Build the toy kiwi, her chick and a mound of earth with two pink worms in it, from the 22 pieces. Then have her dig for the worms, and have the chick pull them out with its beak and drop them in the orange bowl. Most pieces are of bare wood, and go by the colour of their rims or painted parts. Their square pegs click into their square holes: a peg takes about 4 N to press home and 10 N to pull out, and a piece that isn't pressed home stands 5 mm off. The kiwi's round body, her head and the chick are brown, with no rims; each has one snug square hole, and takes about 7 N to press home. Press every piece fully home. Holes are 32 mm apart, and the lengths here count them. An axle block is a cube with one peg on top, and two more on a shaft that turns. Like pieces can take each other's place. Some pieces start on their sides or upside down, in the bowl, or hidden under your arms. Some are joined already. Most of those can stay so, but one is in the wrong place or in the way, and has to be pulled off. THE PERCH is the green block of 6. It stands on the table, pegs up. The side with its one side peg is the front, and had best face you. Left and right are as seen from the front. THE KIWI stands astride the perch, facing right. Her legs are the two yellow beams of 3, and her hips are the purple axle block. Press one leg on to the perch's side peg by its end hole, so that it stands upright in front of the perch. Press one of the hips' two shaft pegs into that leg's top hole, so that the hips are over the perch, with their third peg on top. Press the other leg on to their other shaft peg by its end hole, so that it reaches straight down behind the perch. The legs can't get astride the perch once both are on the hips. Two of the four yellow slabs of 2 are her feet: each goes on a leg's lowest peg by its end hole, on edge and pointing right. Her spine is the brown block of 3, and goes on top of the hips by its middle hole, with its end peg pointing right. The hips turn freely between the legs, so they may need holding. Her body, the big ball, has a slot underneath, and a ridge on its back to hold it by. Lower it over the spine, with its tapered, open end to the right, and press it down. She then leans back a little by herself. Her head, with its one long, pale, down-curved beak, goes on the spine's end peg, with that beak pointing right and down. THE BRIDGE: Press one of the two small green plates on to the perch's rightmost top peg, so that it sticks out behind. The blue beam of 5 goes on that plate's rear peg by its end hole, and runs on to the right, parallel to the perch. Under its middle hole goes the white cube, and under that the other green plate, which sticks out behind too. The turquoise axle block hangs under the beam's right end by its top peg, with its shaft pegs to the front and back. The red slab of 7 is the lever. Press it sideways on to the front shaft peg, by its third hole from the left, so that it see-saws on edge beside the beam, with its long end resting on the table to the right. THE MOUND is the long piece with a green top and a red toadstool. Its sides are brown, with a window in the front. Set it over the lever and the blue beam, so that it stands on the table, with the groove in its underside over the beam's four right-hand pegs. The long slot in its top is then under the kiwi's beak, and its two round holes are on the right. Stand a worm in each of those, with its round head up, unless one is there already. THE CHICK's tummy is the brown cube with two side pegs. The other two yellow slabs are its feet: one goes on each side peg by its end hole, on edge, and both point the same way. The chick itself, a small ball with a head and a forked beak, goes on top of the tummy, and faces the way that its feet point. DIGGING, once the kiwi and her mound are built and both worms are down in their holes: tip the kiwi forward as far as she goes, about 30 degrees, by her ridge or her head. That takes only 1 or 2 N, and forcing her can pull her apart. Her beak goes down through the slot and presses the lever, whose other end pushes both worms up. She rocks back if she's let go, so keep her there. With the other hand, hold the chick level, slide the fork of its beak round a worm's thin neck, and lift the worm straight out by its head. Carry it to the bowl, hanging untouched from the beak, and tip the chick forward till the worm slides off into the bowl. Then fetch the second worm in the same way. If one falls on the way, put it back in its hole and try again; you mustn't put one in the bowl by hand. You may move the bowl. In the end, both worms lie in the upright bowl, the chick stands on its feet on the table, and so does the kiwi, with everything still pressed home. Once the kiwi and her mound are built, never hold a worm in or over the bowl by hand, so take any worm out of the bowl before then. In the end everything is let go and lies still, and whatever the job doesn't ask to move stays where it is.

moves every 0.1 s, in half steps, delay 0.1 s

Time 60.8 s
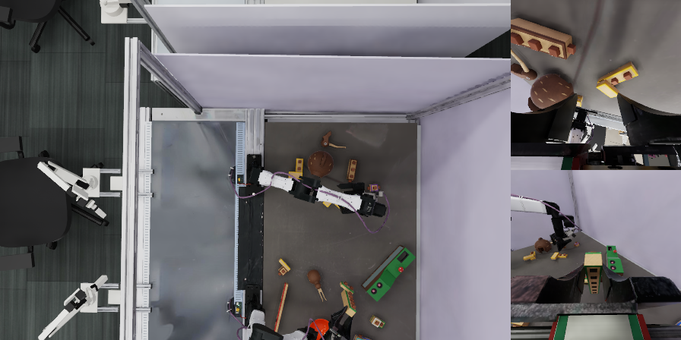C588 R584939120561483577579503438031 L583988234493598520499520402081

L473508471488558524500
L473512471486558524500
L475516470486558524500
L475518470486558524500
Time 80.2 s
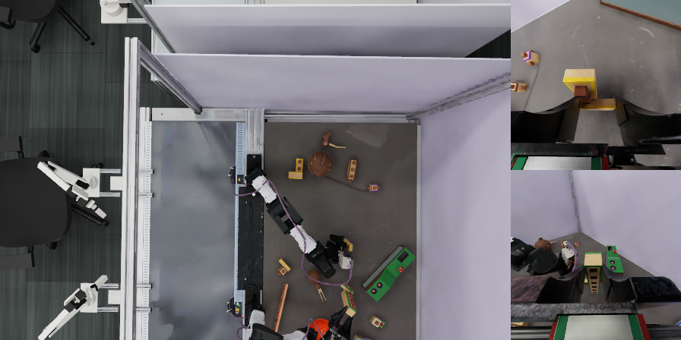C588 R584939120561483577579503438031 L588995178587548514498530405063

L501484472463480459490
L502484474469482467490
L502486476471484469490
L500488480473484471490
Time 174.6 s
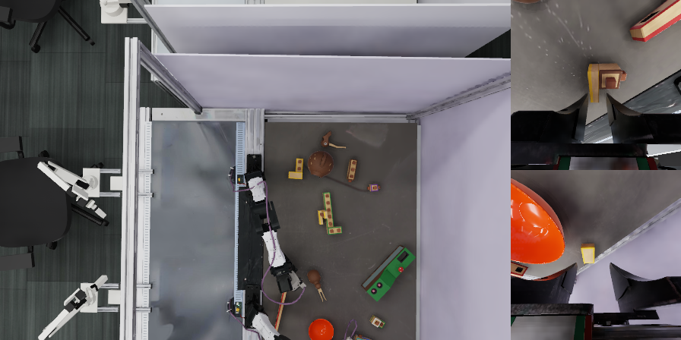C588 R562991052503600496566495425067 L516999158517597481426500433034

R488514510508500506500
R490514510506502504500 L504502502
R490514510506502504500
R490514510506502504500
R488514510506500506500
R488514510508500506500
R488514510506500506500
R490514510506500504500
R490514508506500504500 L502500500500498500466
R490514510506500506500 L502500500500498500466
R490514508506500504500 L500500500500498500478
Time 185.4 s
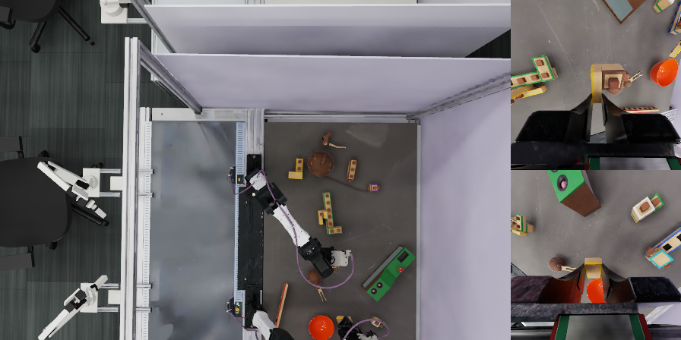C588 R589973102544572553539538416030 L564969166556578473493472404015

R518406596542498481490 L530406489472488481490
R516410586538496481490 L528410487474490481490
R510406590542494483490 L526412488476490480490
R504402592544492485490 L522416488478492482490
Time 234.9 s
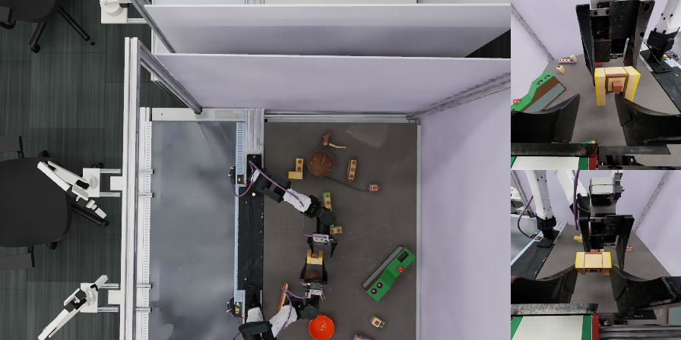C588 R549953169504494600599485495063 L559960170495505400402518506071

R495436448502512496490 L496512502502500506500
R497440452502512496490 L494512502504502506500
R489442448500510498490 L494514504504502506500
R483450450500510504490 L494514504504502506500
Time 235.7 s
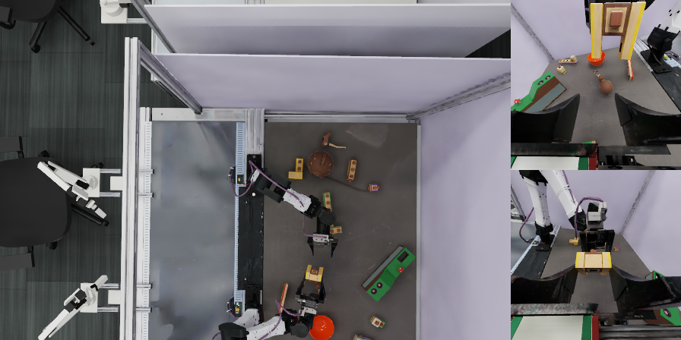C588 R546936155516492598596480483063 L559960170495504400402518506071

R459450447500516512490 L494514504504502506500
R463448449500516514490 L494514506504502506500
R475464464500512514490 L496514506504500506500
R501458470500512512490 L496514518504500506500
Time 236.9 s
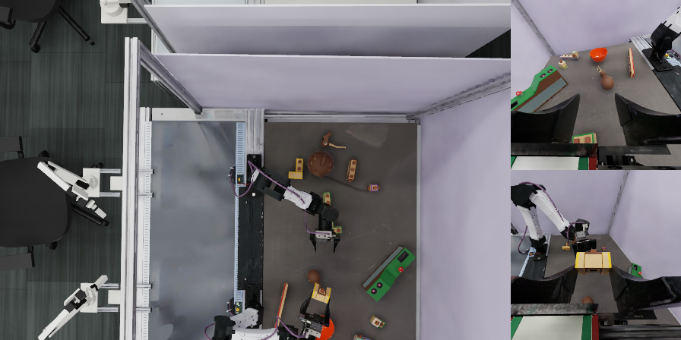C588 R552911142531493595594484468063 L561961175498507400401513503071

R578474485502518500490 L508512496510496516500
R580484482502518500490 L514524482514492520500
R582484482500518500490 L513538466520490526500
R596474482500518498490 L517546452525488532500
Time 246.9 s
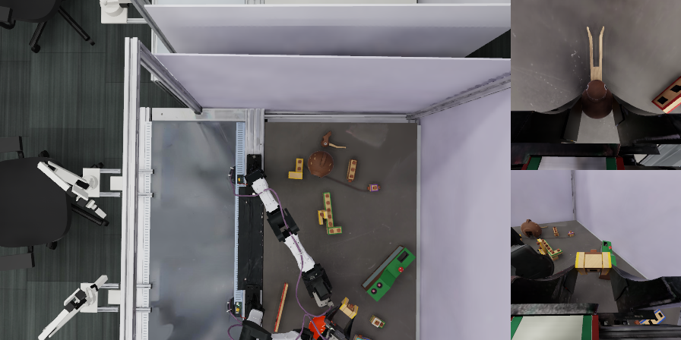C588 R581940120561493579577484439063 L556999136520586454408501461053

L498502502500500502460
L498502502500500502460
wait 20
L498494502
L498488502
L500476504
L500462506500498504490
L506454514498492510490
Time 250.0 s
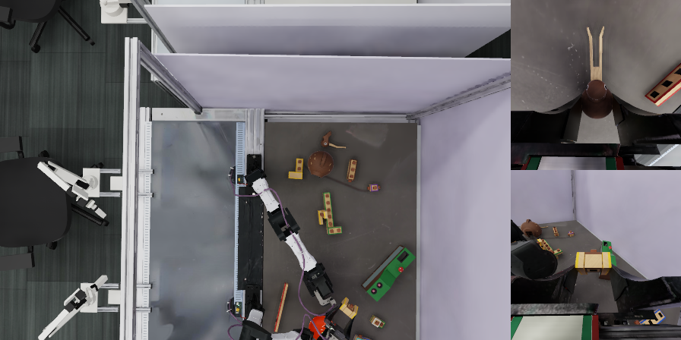C588 R581940120561493579577484439063 L555999139513588455410491457054

L541446537485460528490
L533442537485460530490
L527440537485462530490
L523438538485462530490
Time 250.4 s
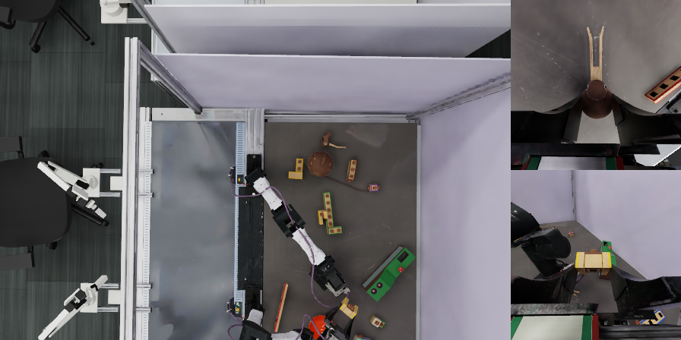C588 R581940120561493579577484439063 L560999145507588453423475441054

L523434538483462530490
L521432540483462530490
L519432542485462532490
L519432540485462532490
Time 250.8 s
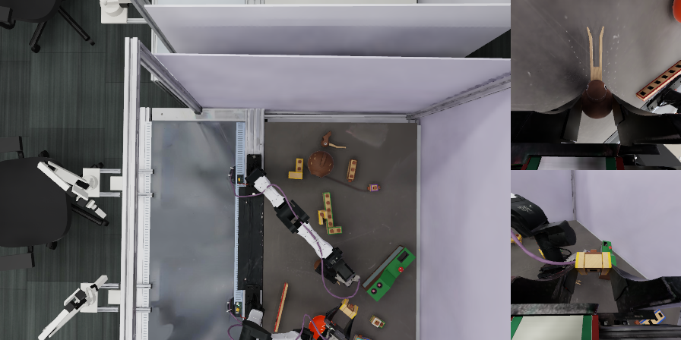C588 R581940120561493579577484439063 L564996151502586449441460430054

L517434540485462532490
L515432542487462532490
L513432542487462534490
L515428542485462534490
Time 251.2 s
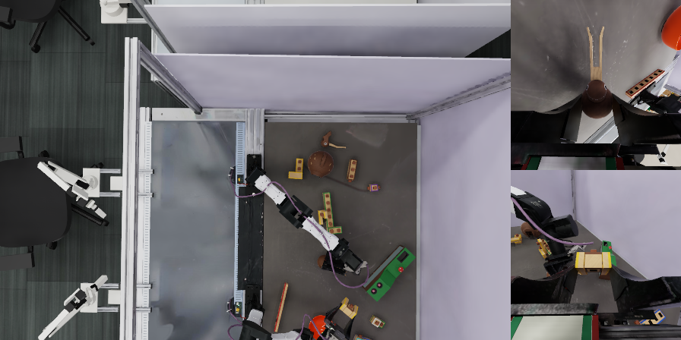C588 R581940120561493579577484439063 L568993157497583445464448423054

L515428542485462534490
L513430544485464534490
L515432542485464534490
L513436542485466534490
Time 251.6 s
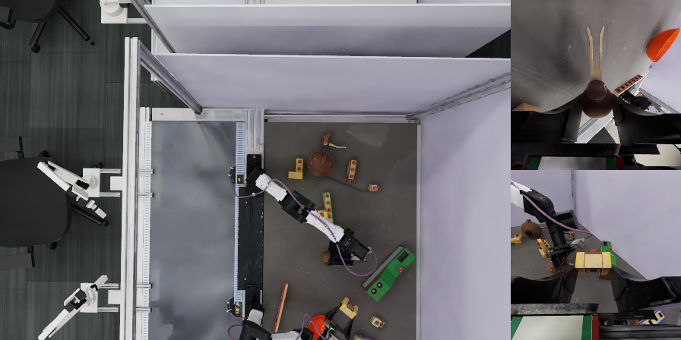C588 R581940120561493579577484439063 L572989163493579439493438422054

L513438542485466534490
L513442544485466536490
L513442544485466536490
L513440544483466536490
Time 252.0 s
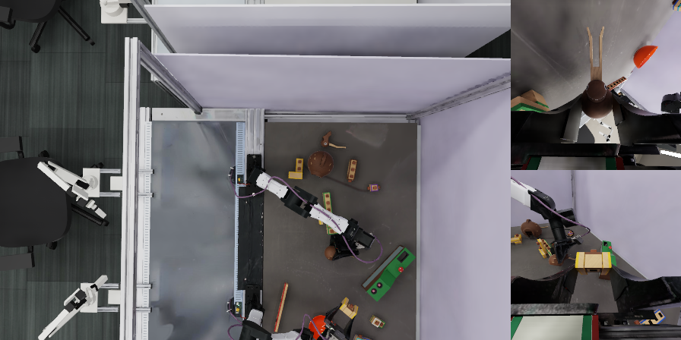C588 R581940120561493579577484439063 L575987169491574434515435425054

L513440544483466534490
R502502504 L515438542483466534490
R502502508 L519436542481466532490
R512508526498496500490 L521434542481468530490
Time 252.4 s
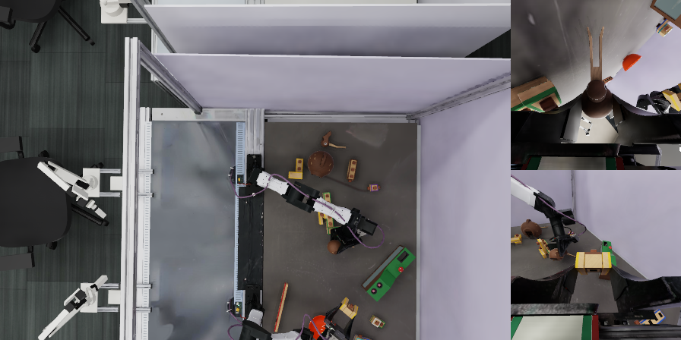C588 R581940120561493579577484439063 L578985177489568427544438435054

R521516544498494498490 L521436544479468532490
R529524567496492498490 L519436540481472528490
R536532581496490500490 L517438538481474526490
R537530577496492500490 L511440532482478522490
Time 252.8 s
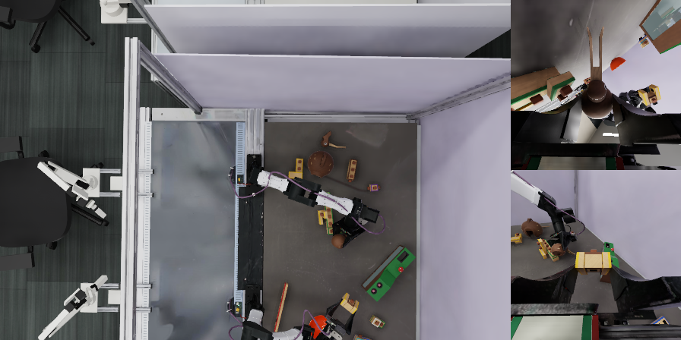C588 R583942126559494581579483441063 L582983183489561422563443447054

R537528575494494498490 L509440530482480520490
R537522577492494496490 L509440530482480520490
R538520583492494494490 L511440532482480518490
R532522587492492494490 L513442536484480520490
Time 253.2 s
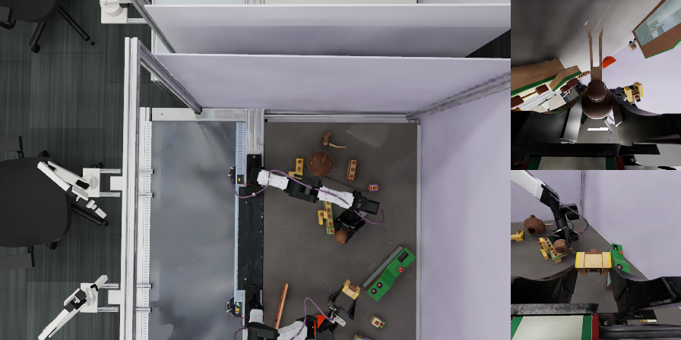C588 R586948139554496584582482446063 L584981188491555417575450458054

R528526587492494494490 L513442536484480520490
R526528588492494494490 L511442536482482520490
R520526590490494492490 L507444536482482520490
R518524592490492492490 L507444536482482520490
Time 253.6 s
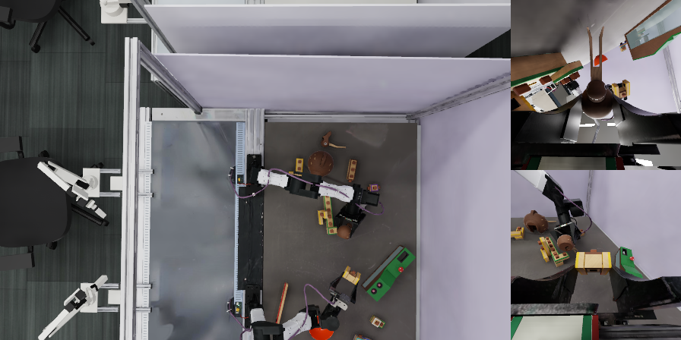C588 R587954152550499587585480451063 L586979193493550413585458469054

R514524592490492492490 L507444536484484518490
R508526592490492490490 L507442530484486514490
R504530592490492492490 L504446524486488510490
R502528586490492492490 L498448520488492508490
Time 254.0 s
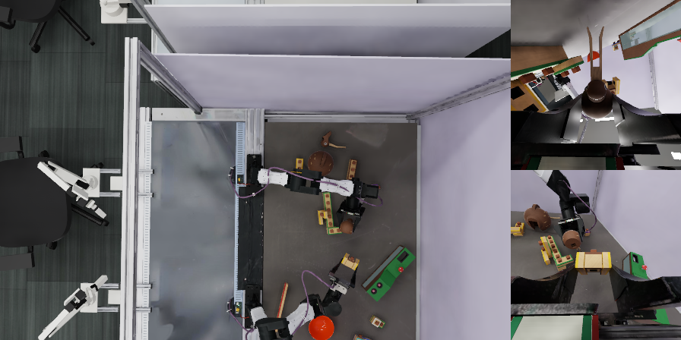C588 R587960166546502589587476456063 L588977198496544410592466479054

R505514566492494492490 L496452514490494504490
R505508556494496490490 L496454510492496502490
R505504548496496492490 L496456508494498500490
R503506550496494492490 L496456506494498498490
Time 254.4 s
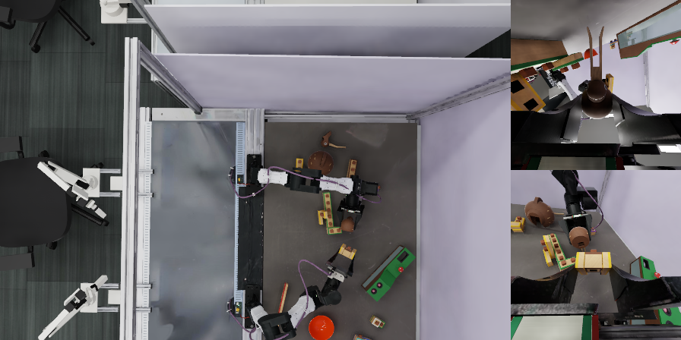C588 R585964175543506590587473460063 L589976200497541409594470483054

R501504548496494492490 L496458506496498496490
R501500542498494492490 L496458506
R503496536498494494490 L496458506496498496490
R505496534500494494490 L494460506496500496490
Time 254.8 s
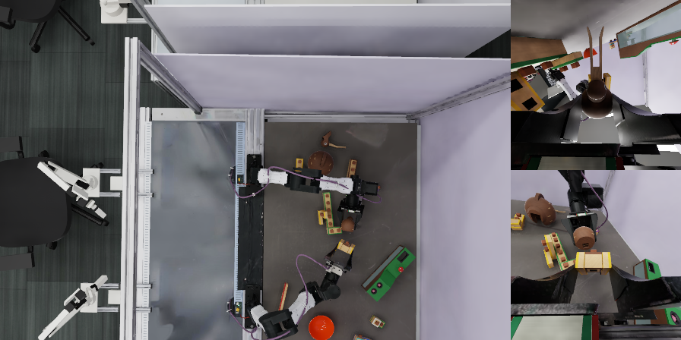C588 R584967179542508590588471462063 L589976200497541409594471483054

R505496534500494494490 L494460506496500496490
R501498536500494494490 L494460506496500496490
R499496538500494494490 L494460506
R501492532500494494490 L494460506
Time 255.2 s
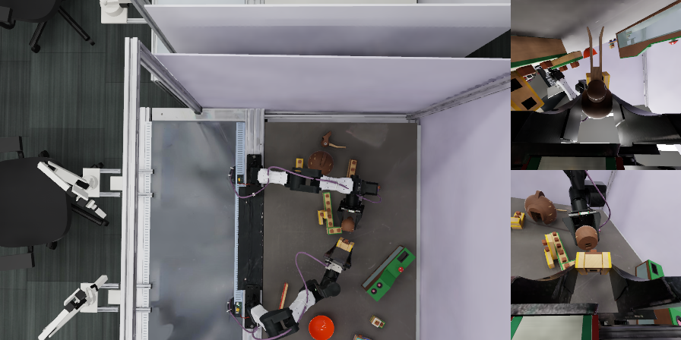C588 R583968182541509591588471463063 L589976200497541409594471484054

R504488526500496494490 L494462506
R508488522502496494490 L494462506496500496490
R508488520502496494490 L494464506
R506488520502494494490 L494470504
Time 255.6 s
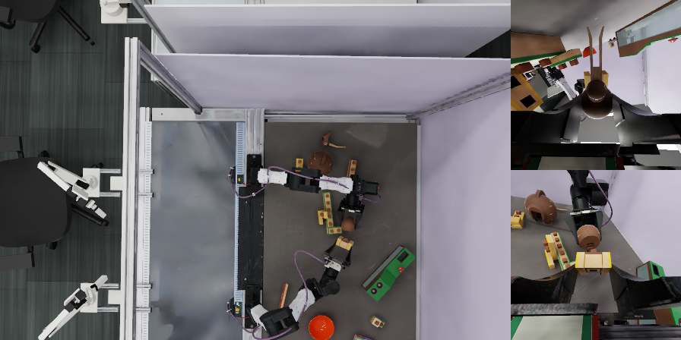C588 R583969183541509591588470463063 L589975200497540408594470484054

R504486522502494494490 L494474504
R504486520502494494490 L494474504
R504486522502494494490 L494474504
R504486522502494494490 L494474504
R504486522502494494490 L496474504
R504486522502494496490 L494474504
R504486522502494496490 L496476502
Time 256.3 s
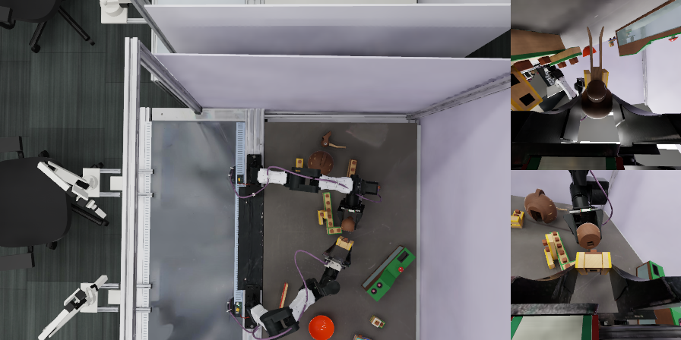C588 R583969183541509591588469463063 L589974200497540408594471484054

R504488518502496496490 L496478502
R500494514 L496482502
R500496514 L498482502
R500496512 L498482502
R500496512 L498482502
R500496512 L498482502
R500496512 L498482502
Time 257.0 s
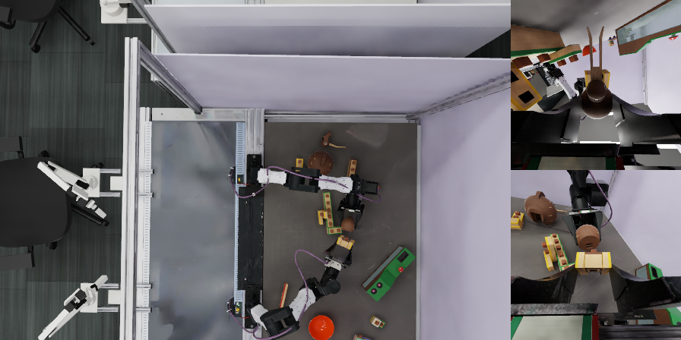C588 R584968184541508591588469463063 L589973200497540408594471484054

R500496512 L498482500
R500496512 L498484500
R502494508 L500486500
R502496504 L500488500
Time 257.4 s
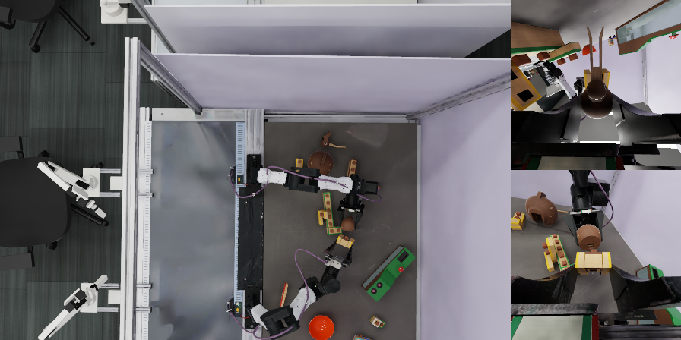C588 R584968185540508591588469464063 L588973200497539408594471484054

R502496502 L500488500
L500488500
L500488500
L500486492490504494490
L500486486482506492490
L500486484482506492490
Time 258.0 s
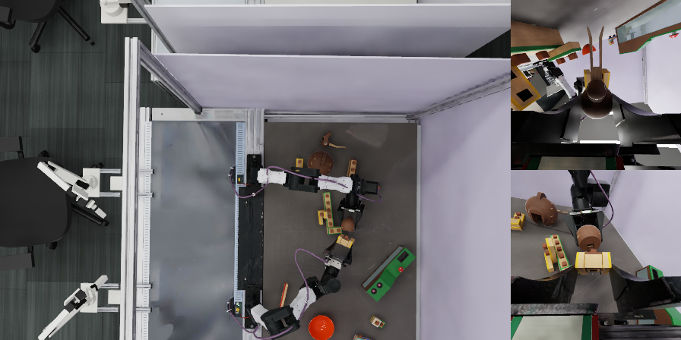C588 R584967185540508591588468464063 L588972200497538408594470484054

L500494486486506494490
L498502492492504498490
L496508488
L494512482
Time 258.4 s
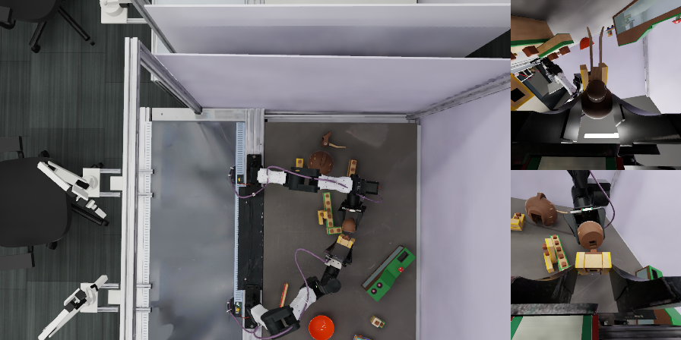C588 R584967185540508591588468464063 L589969200497532405593465485054

L494514484
L492514482
L492508478
L492506478
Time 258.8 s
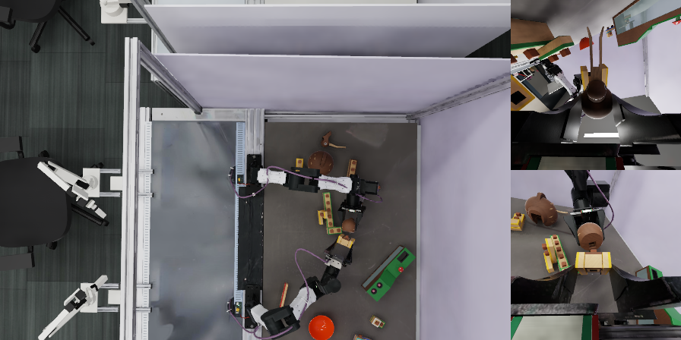C588 R584967185540508591588468464063 L589970199497532405593465486054

L492506478
L492504480
L494502484
L492502486
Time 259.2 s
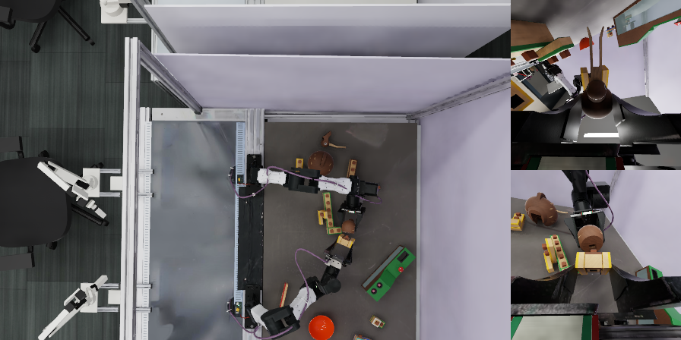C588 R584967185540508591588468464063 L589971198497532405593466486054

L492500486
L492502486
L492500486
L492500486
L492500486
L492500486
L492500486
L494500488
L496500492
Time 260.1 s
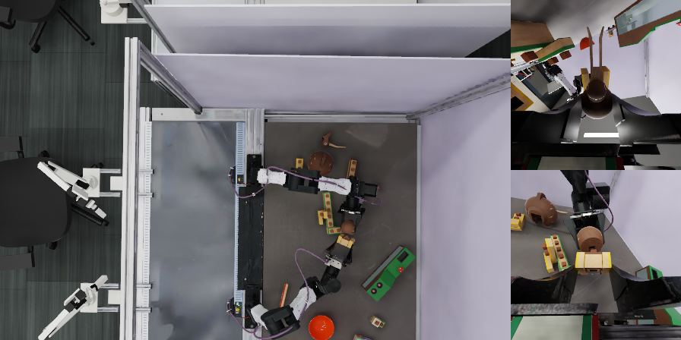C588 R584967185540508591588468464063 L588971197496531405593466485054

hold
hold
hold
L502498496
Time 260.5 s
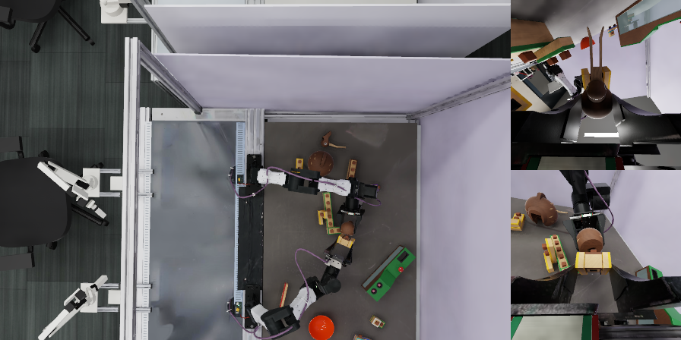C588 R584967185540508591588468464063 L588971196496531405593466485054

L502494492500502500490
L502494492
L502492492
L506490494
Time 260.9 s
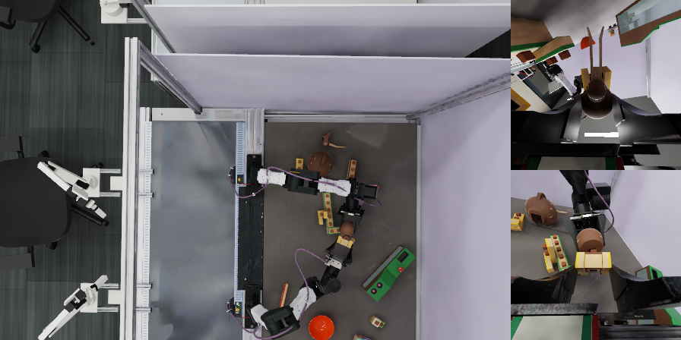C588 R584967185540508591588468464063 L588971195495531405593466484054

L508490496
L508488496
L508486494
L510484494
L510482494
L510484494
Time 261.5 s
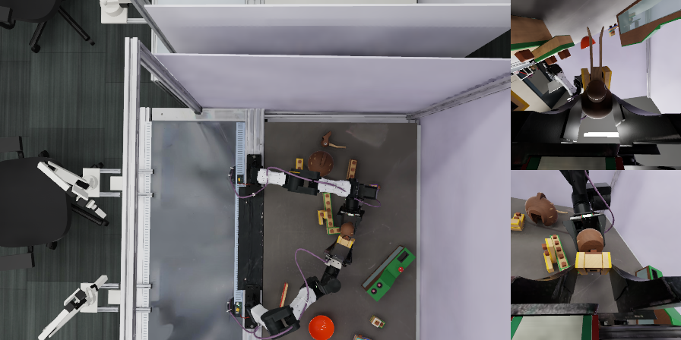C588 R584967185540508591588468464063 L588970195495531405593466484054

L508488496
L508490496
L508490498
L508490498
L508490498
L508490498
L508490498
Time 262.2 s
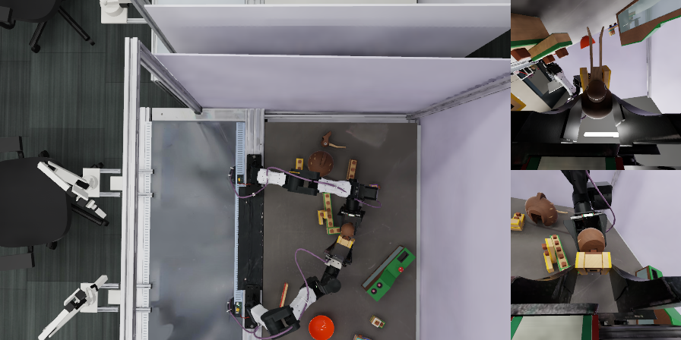C588 R584967185540508591588468464063 L588970195495531405593466484054

L506492498
R498504498 L504496498
R496508498
R496510498
